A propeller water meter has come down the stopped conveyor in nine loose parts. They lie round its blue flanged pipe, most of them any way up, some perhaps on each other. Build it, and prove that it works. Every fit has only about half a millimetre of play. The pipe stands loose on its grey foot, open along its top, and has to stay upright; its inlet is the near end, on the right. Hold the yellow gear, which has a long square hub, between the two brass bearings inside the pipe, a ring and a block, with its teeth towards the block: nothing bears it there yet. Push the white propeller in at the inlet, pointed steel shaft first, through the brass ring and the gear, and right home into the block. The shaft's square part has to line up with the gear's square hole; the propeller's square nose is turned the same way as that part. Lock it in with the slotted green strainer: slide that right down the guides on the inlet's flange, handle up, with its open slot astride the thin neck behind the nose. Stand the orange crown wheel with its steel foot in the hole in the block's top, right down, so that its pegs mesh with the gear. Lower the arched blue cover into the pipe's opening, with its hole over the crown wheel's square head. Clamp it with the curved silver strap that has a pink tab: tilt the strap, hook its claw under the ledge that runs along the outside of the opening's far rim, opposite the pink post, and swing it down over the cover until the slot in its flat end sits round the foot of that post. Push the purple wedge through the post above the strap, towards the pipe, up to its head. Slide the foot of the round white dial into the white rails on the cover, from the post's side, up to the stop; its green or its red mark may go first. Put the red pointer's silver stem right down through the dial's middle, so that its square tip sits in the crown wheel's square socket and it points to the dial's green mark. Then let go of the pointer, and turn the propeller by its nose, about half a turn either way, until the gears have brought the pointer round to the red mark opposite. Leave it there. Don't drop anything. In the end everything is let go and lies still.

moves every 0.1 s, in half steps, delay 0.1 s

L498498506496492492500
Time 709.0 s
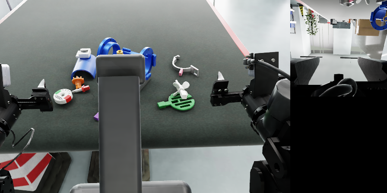C541 R551575360493502600400502493085 L425577358497503600400496497086

L497498510493484486500
L493490516493474480500
L489480517495468476500
L491480517496464472500
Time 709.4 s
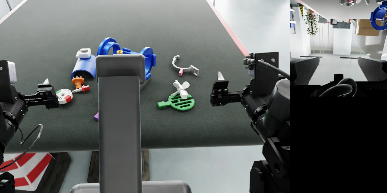C541 R551575360493502600400502493085 L425580360486513598401505486086

L495484518496464472500
L499488518496464472500
L501490518496466470500
L505492518496466470460
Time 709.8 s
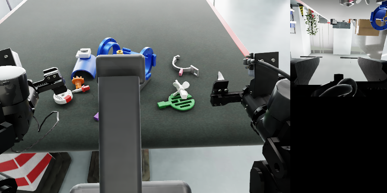C541 R551575360493502600400502493085 L426579364468524592410521463079

L507498516494466472460
L509504515492466471473
L509506515492466471492
L511508515492466471500
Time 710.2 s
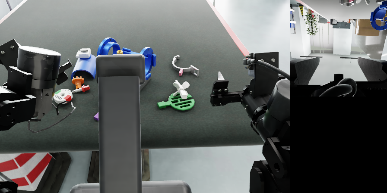C541 R551575360493502600400502493085 L428581366457535583422531446046

L511510515492466471500
L513512515492468473500
L513512513490468473500
L517512513490468473500
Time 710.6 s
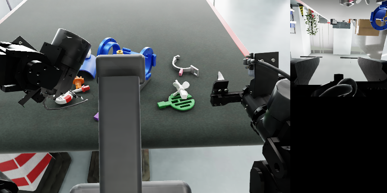C541 R551575360493502600400502493085 L432584369449549571440538430046

L519514513490468473500
L521518511487468475500
L521518511487468475500
L521520511487468475500
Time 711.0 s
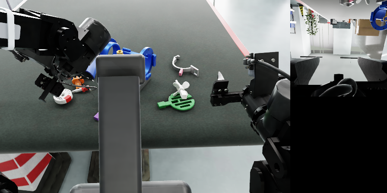C541 R551575360493502600400502493085 L437586373446563556462541417046

L523520511487468475500
L525520510487468475500
L525522510485468475500
L527524510485470475500
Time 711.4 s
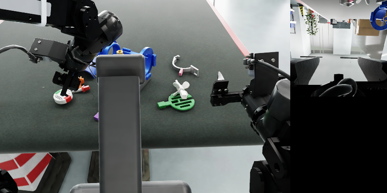C541 R551575360493502600400502493085 L444591376449577539490540409046

L527524510485470475500
L529524510485470477500
L531526510485470477500
L533528510483470477500
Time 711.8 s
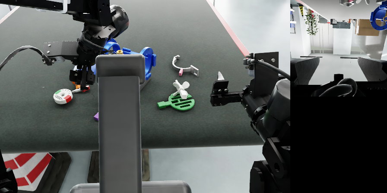C541 R551575360493502600400502493085 L450595379457586526510534406046

L533528510483468477500
L536528508483468477500
L538530506483470477500
L536530506485474479500
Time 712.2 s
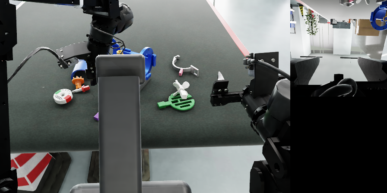C541 R551575360493502600400502493085 L459599382469594512534523409046

L530526504487478483500
L524522501487482487500
L516516499488486491500
L510516497490490495500
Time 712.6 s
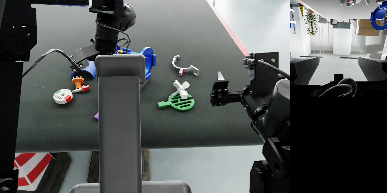C541 R551575360493502600400502493085 L465603384479598504547513413046

L508514496492492498500
L508514496492492498500
L510514497492492498500
L508514496492492498500
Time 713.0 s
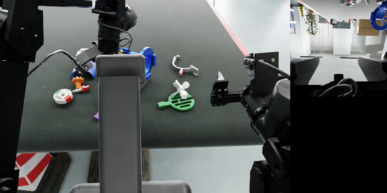C541 R551575360493502600400502493085 L468605385483598501551510415046

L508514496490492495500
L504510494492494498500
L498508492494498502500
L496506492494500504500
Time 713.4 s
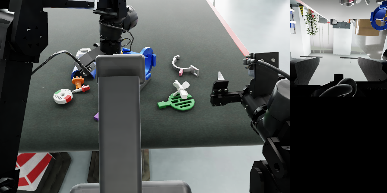C541 R551575360493502600400502493085 L469605386485599500554508416046

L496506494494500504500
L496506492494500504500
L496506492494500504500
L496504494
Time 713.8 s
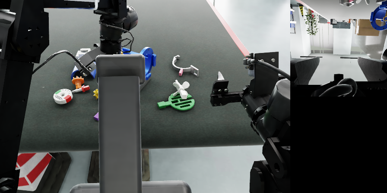C541 R551575360493502600400502493085 L469606385485599498554507416046

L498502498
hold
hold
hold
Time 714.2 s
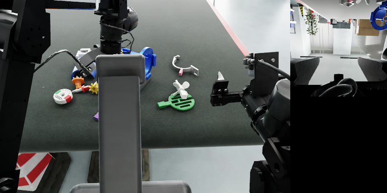C541 R551575360493502600400502493085 L469606385484599497554506416046

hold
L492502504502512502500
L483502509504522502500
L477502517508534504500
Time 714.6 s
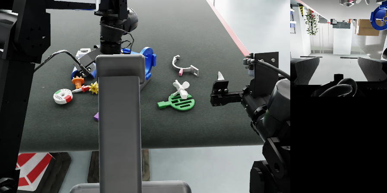C541 R551575360493502600400502493085 L468607385483598497549506413046

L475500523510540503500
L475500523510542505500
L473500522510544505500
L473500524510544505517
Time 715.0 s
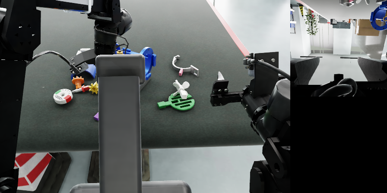C541 R551575360493502600400502493085 L462608388481598507523511403049

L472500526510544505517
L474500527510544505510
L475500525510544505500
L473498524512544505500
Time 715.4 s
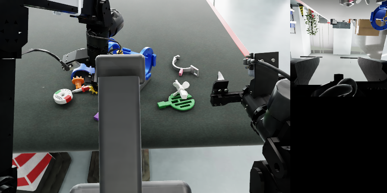C541 R551575360493502600400502493085 L456609391483597515497515401062

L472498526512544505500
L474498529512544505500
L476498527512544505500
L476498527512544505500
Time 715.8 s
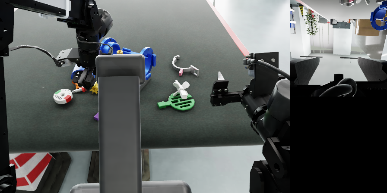C541 R551575360493502600400502493085 L450610394485596523471518406062

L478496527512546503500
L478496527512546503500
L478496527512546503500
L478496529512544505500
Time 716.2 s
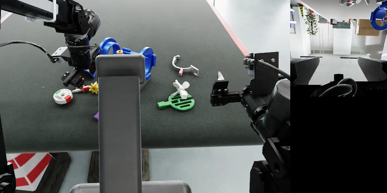C541 R551575360493502600400502493085 L445611397491595530447521418062

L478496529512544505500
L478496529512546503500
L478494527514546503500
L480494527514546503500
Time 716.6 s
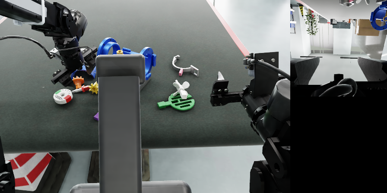C541 R551575360493502600400502493085 L440613400498594535427522436062

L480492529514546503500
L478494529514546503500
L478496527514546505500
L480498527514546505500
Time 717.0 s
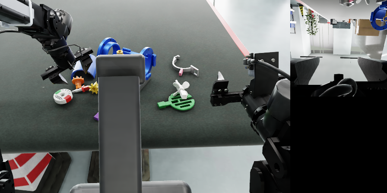C541 R551575360493502600400502493085 L436612404505592539414523455062

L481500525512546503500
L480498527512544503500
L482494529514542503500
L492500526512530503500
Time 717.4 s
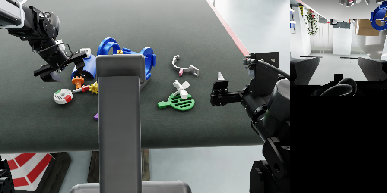C541 R551575360493502600400502493085 L432614407514591539405523479062

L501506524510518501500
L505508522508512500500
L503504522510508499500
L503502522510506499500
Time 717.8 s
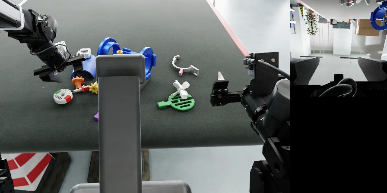C541 R551575360493502600400502493085 L431617409516591539403522487062

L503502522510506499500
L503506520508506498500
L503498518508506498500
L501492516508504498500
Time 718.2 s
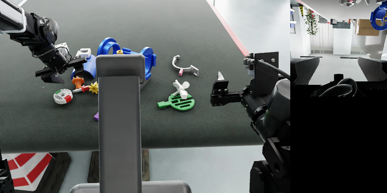C541 R551575360493502600400502493085 L431619410516591539403522489062

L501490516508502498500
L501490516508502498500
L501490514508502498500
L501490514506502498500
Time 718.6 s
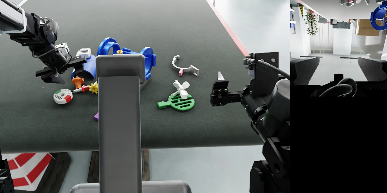C541 R551575360493502600400502493085 L431619410517590540403522490062

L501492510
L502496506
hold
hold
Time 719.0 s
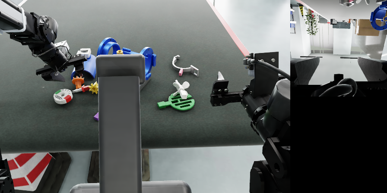C541 R551575360493502600400502493085 L432618412517589541403523491062

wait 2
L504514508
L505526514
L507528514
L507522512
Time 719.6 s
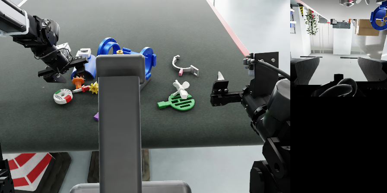C541 R551575360493502600400502493085 L432622413518590541403523491062

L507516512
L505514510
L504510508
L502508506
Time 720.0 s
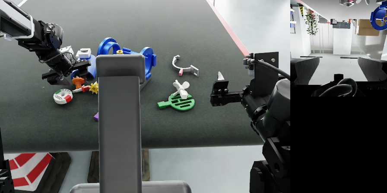C541 R551575360493502600400502493085 L433625415518589541403523492062

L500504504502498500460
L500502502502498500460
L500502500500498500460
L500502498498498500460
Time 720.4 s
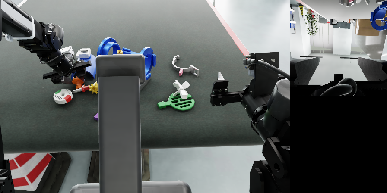C541 R551575360493502600400502493085 L433625416518589542403524492042

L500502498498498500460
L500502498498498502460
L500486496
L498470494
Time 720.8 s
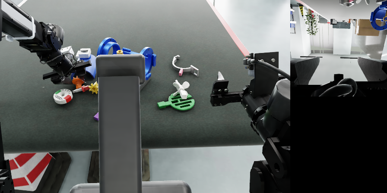C541 R551575360493502600400502493085 L433625416517589541403523491042

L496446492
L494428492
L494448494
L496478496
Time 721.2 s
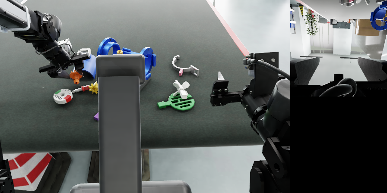C541 R551575360493502600400502493085 L433615414517589542403523491042

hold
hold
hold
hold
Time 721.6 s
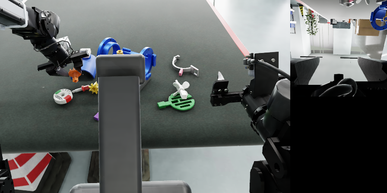C541 R551575360493502600400502493085 L433615414517589541403523491042

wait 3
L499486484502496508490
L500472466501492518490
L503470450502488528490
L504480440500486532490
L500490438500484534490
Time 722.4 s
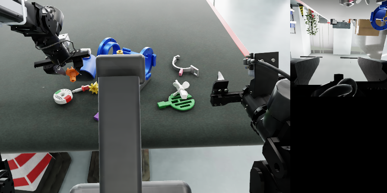C541 R551575360493502600400502493085 L433609405501590543401507486042

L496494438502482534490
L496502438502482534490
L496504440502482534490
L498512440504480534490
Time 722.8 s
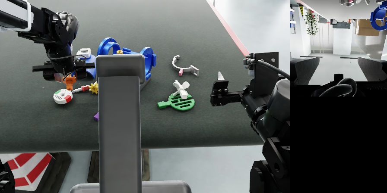C541 R551575360493502600400502493085 L433609393477588542403485478042

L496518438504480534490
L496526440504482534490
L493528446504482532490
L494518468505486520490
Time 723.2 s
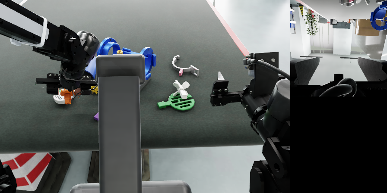C541 R551575360493502600400502493085 L433613380454579540412464469042

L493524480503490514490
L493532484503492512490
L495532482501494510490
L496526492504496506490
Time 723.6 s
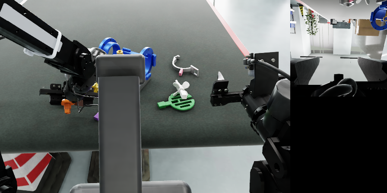C541 R551575360493502600400502493085 L433618377448577538415459467042

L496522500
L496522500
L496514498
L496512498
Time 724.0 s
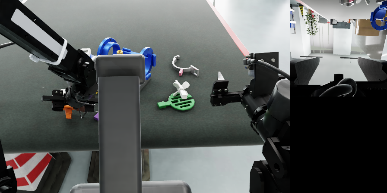C541 R551575360493502600400502493085 L433622377448576539415459466042

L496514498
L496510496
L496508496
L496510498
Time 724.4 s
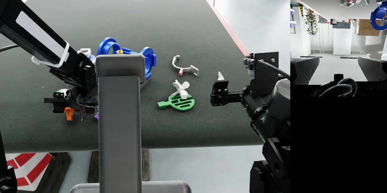C541 R551575360493502600400502493085 L433624378448576539415459466042

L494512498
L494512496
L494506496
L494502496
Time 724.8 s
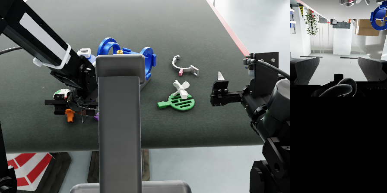C541 R551575360493502600400502493085 L433625377448576540415459466042

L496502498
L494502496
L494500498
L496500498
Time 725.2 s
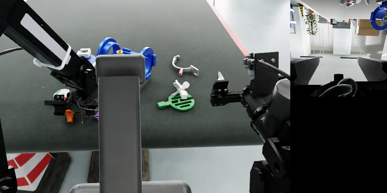C541 R551575360493502600400502493085 L433625377447575539416459465042

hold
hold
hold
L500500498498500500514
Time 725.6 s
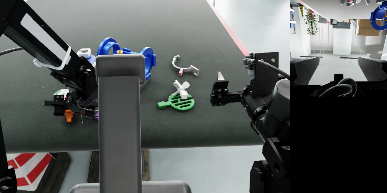C541 R551575360493502600400502493085 L432625377447575539416459465042

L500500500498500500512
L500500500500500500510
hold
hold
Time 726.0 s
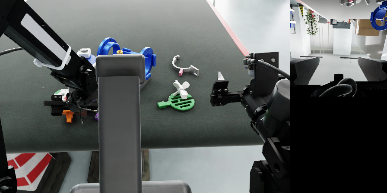C541 R551575360493502600400502493085 L432625377446575539416458465053

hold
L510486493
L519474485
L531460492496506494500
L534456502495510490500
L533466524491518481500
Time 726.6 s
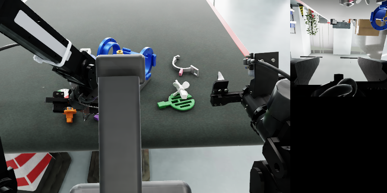C541 R551575360493502600400502493085 L438618377452577541413462468053

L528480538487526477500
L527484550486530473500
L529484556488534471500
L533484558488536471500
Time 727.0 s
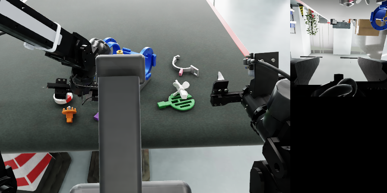C541 R551575360493502600400502493085 L442615386469586541405474483053

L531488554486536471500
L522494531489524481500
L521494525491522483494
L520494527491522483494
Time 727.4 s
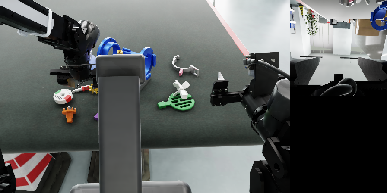C541 R551575360493502600400502493085 L446613394487591539401486499051

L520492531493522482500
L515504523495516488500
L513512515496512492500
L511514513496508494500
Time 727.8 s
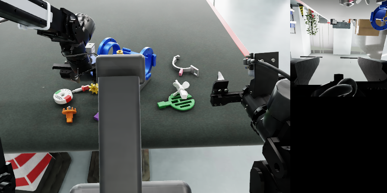C541 R551575360493502600400502493085 L447614398497593536401494508048

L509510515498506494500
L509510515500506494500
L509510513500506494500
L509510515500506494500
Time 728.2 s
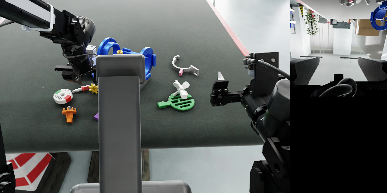C541 R551575360493502600400502493085 L448616400499594535401495510048

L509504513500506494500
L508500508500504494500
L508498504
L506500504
